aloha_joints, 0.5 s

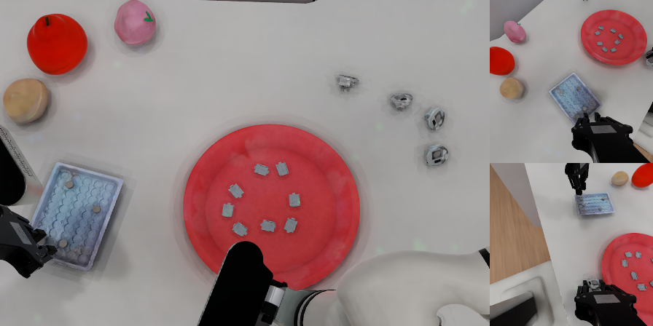R joints 68 106 -170 -102 36 56 51, 195 34 45, 14 31 -94, 94 -33 3, 31. L joints -32 -55 156 100 103 33 -169, 272 290 77, 15 -19 -97, -78 -62 0, 19. Camera 109 38 780, 36 1 -93, 2 -100 0
[-0.561, -0.960, 2.717, 1.739, 1.803, 0.570, -2.955, 0.31, 1.184, 1.842, -2.965, -1.774, 0.623, 0.973, 0.886, 0.50]

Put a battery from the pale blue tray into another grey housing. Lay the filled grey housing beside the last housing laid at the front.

[-0.560, -1.017, 2.740, 1.672, 1.834, 0.575, -2.972, 0.32, 1.051, 1.897, -2.931, -1.706, 0.572, 0.998, 0.773, 0.29]
